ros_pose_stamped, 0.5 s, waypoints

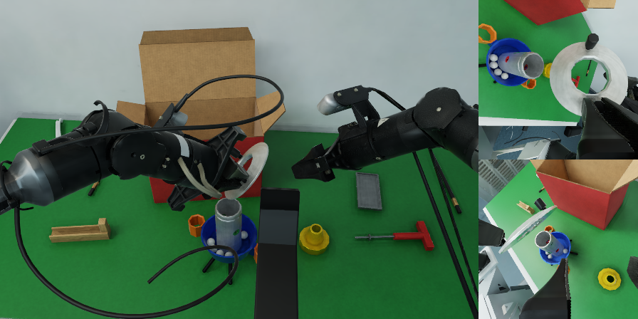R 312 -88 246, 31 64 -70, 70 -65 -28, 70. L 251 36 275, 46 -57 -68, 31 -61 72, 13. Camera -196 11 752, 71 3 -70, 5 -100 0
right_pose: {position: {x: 0.3117, y: -0.0880, z: 0.2458}, orientation: {x: -0.866, y: -0.320, z: -0.279, w: 0.266}}
right_gripper: {position: 0.0697}
left_pose: {position: {x: 0.2507, y: 0.0361, z: 0.2745}, orientation: {x: 0.883, y: 0.244, z: 0.161, w: 0.366}}
left_gripper: {position: 0.0130}

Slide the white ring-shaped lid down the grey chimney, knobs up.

right_pose: {position: {x: 0.3234, y: -0.0879, z: 0.2105}, orientation: {x: -0.817, y: -0.477, z: -0.283, w: 0.161}}
right_gripper: {position: 0.0728}
left_pose: {position: {x: 0.2441, y: 0.0536, z: 0.2523}, orientation: {x: 0.918, y: 0.106, z: 0.273, w: 0.267}}
left_gripper: {position: 0.0000}
